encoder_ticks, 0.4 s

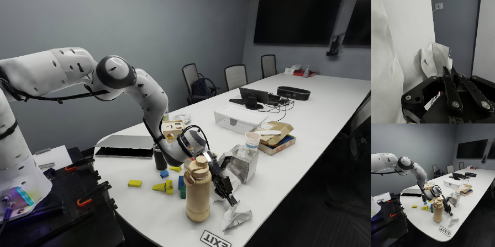R joints 8 81 -33 -78 -50 131 -127, 572 -385 60, -15 -91 -38, -13 -37 92, 9. Camera 125 -645 640, 57 69 -44, 76 -65 -2
2138,2967,1677,1161,1477,3543,605,9

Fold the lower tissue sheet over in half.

2134,2973,1682,1180,1475,3524,605,0
